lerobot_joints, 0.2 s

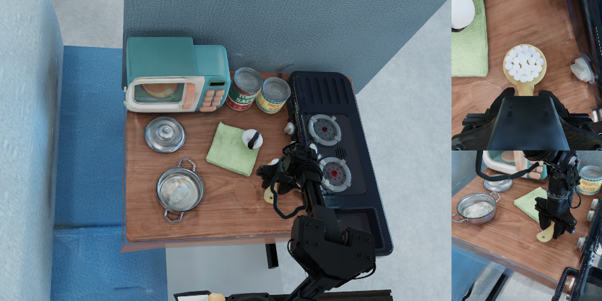R joints -15 11 27 3 50 1, 288 -74 39, 0 -1 -100, -32 -95 1, 25. Camera -13 247 886, 40 -23 -89, -6 -97 22
{"j1.pos": -15.5, "j2.pos": 10.9, "j3.pos": 26.8, "j4.pos": 2.7, "j5.pos": 50.2, "j6.pos": 1.4, "grip.pos": 49}

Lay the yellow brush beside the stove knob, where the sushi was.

{"j1.pos": -17.0, "j2.pos": 12.2, "j3.pos": 27.6, "j4.pos": 3.3, "j5.pos": 48.5, "j6.pos": 1.0, "grip.pos": 0}
